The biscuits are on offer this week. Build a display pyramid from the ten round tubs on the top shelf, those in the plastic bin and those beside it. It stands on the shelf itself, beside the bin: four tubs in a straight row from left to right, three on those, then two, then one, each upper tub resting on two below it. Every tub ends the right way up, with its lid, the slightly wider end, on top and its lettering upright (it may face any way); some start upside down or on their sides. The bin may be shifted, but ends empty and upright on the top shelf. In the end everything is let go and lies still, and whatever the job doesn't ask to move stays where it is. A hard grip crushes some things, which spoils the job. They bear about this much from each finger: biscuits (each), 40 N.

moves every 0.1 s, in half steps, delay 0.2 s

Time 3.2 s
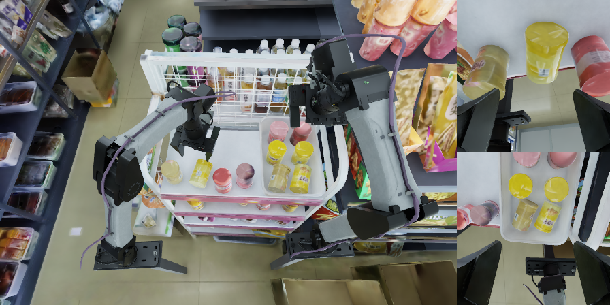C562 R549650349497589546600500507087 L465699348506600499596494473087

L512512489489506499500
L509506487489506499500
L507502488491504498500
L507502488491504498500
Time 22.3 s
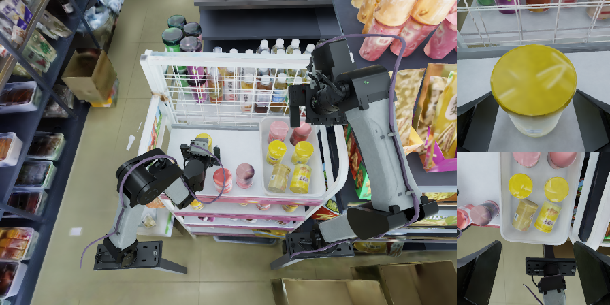C562 R549650349497589546600500507087 L470718372514510599599501486086

hold
R487514497498486499500 L500470500
R474530494497472497500 L498442500498500500500
R465542492497464497500 L497414497494502501500
R457538492500458498500 L494400493492502502500
R457524494504460501500 L491422488487504507500
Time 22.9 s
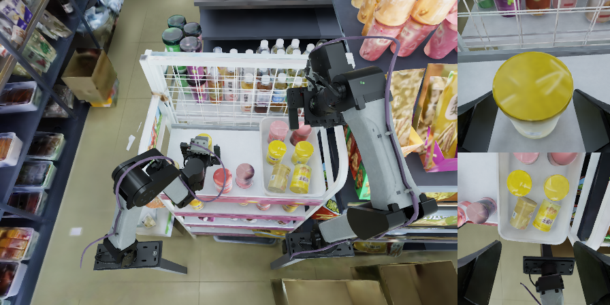C562 R548653348497590543599498511087 L470714373514509599599501486086

R456522496507462502500 L486446483478506512500
R453528495505460503500 L485458479471508515500
R453530495505462503500 L485454481470508513500
R449536494503460503500 L483444480468510512500
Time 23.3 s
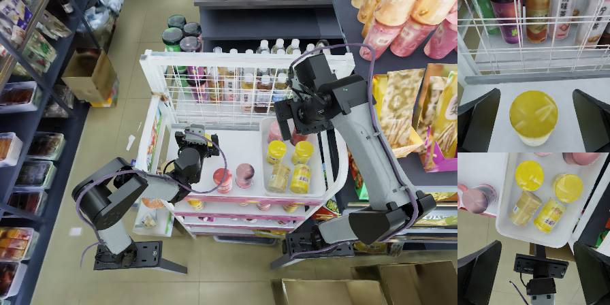C562 R543660346491592539596497528087 L470696372515509599599500485086

R445540493505458503500 L477446473464514513500
R451532494505462505500 L476468471464512513500
R447536493505462505500 L468472461458514514500
R441538494505458505500 L463478451453518518500
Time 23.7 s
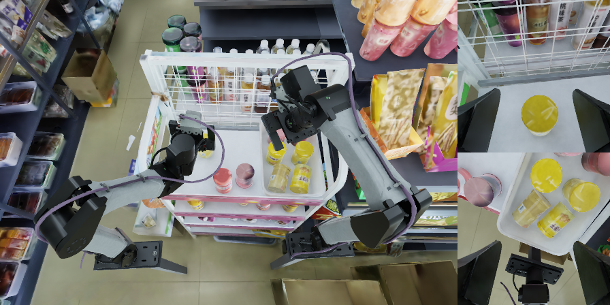C562 R536668345486593534589497545087 L467682370518518597598502482086

R449532494503464505500 L466486455458516514500
R447536494503462505500 L460476448458516512500
R443544495503462503500 L456480439454518513500
R447544493500464502500 L457484445458516512500
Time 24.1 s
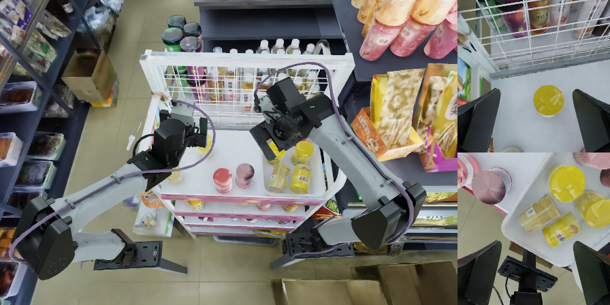C562 R530675343481593530580497559087 L463675366522533592597505475086

R445546493499464502500 L450472440460516512500
R443552495499464502500 L447470435456518513500
R445556493496464501500 L445470437458518512500
R444558491496462501500 L442464432458520512500
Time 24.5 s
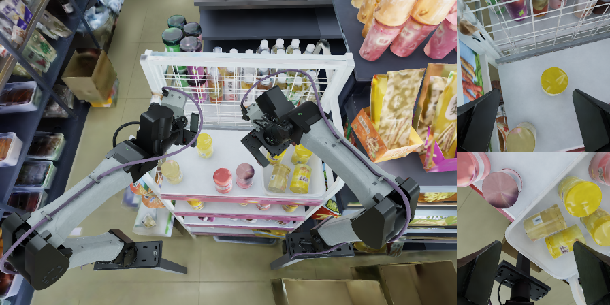C562 R523681341477593527570497571087 L457669361525548584595505469086

R445554493496464501500 L443468426458522512500
R446552491496464501500 L444470425458522512500
R457542492496472501500 L459486436465518509500
R463538493499476502500 L469500440465518509500
